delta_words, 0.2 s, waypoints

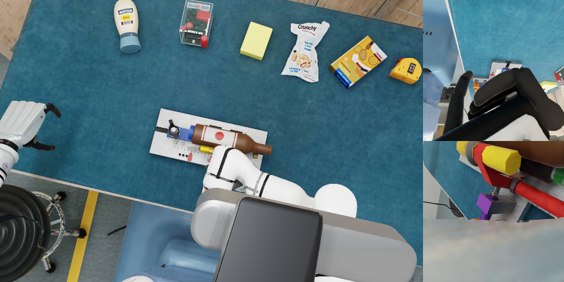R 38 1058 91, -73 68 5, 68 70 21, 0, tips -28 93 128, -33 108 127, -30 80 72, -46 83 67, -64 89 60. L -382 935 210, 57 82 -5, 9 0 100, 70, tips 36 60 138, 39 143 136, 32 81 71, 49 85 65, 65 90 57. Camera 1125, 0 98 19, 100 0 0

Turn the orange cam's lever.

R left 1 down 6 near 4 tipaway 0i500500500 L up 1 tipaway 0 open 6t500501500i500498500r500500500
